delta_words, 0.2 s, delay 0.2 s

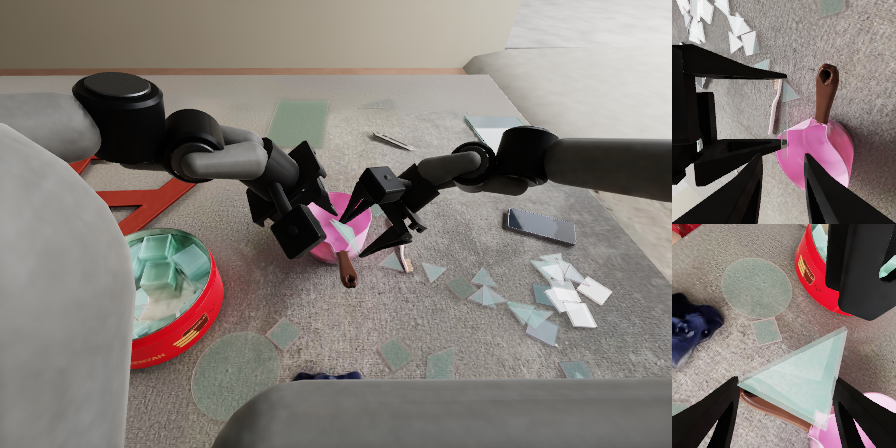R 31 375 339, -73 64 -24, -51 -28 82, 58. L -17 320 328, 54 82 19, -78 57 -26, 26. Base. Camera 603, 0 72 70, 100 0 0

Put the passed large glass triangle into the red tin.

R left 1 tipaway 0 close 5 L right 5 down 5 away 3 tipaway 0 open 1 B500500500
